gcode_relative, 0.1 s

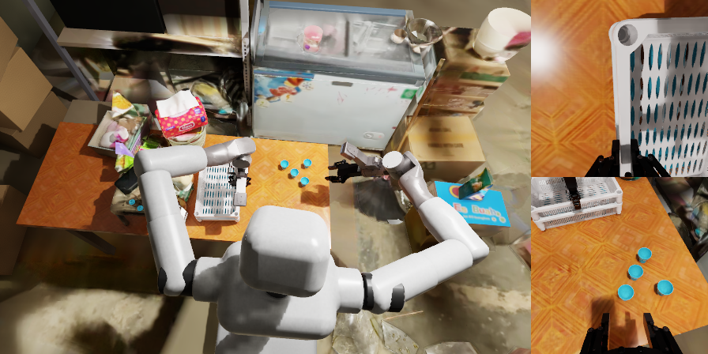R 475 -192 172, 18 72 -67, 97 -24 0, 40. L 434 165 77, -1 14 -99, -7 99 14, 12. Camera -125 30 1257, 46 2 -89, 7 -100 1

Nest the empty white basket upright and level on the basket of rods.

T1 G91 G1 X0.0 Y0.0 Z0.0 A0.0 B0.0 C0.0 S40.3
T2 G91 G1 X0.2 Y-0.1 Z0.9 A0.0 B0.0 C0.0 S29.7
